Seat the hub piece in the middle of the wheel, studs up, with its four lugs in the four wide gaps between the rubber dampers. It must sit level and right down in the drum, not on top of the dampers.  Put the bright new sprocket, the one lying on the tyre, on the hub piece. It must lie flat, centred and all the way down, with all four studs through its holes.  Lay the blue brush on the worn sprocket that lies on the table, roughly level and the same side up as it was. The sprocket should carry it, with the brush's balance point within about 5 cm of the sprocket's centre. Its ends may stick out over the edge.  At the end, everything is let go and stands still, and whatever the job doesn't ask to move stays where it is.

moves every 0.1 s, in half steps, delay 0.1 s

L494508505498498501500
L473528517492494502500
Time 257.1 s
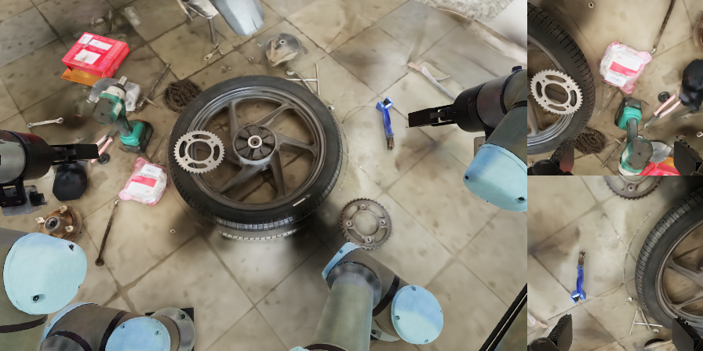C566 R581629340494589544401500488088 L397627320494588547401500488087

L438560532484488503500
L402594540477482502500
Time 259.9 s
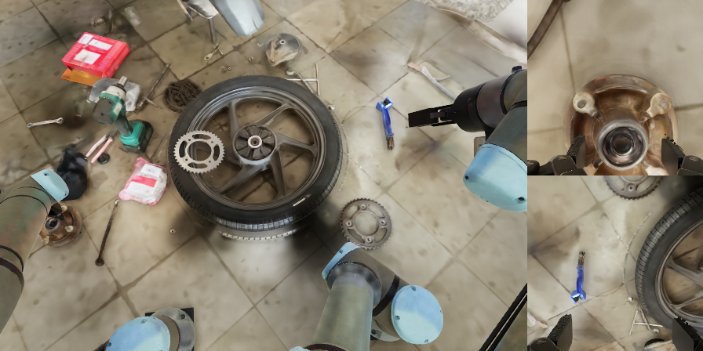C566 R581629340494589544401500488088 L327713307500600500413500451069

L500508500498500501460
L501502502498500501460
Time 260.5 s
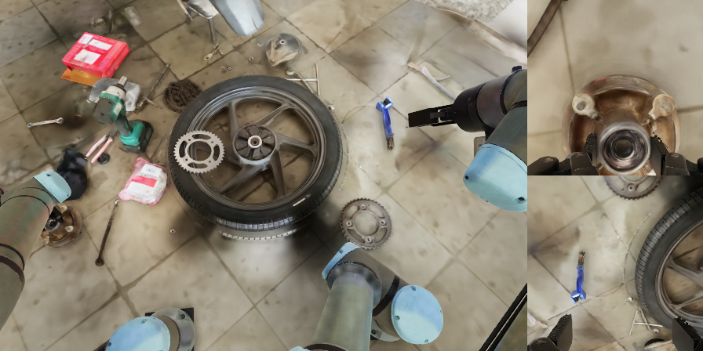C566 R581629340494589544401500488088 L327715307500600500413500451049

L500482500500500500460
L499470503
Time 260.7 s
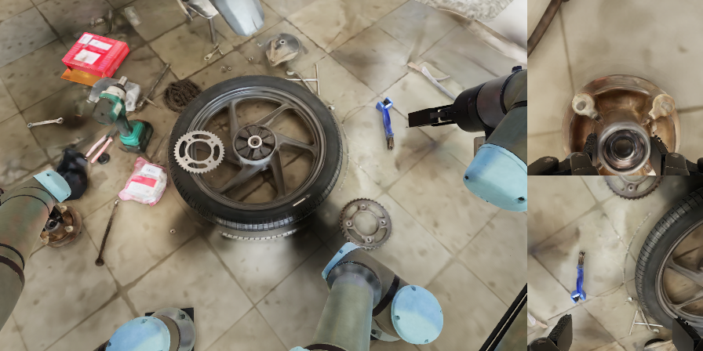C566 R581629340494589544401500488088 L327714307500600499413500451049

L496464502
L499466503
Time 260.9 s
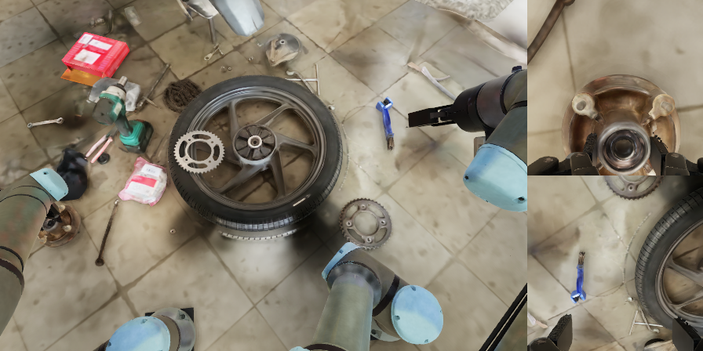C566 R581629340494589544401500488088 L327712307500600499413500451049

L500466500
L498464501
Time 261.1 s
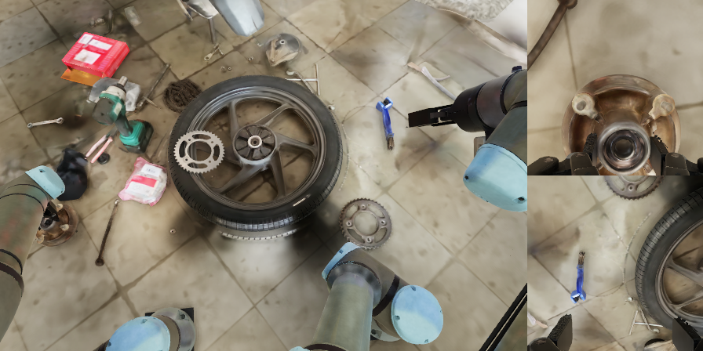C566 R581629340494589544401500488088 L327709307500600499413500451049

L499464503
L499466503
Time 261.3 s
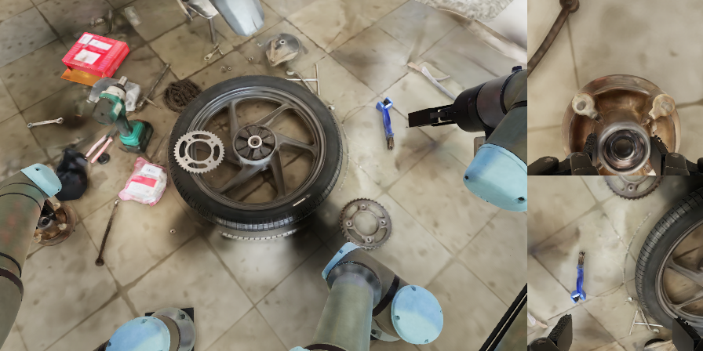C566 R581629340494589544401500488088 L327706307500600499413500451049

L498466501
L498464501
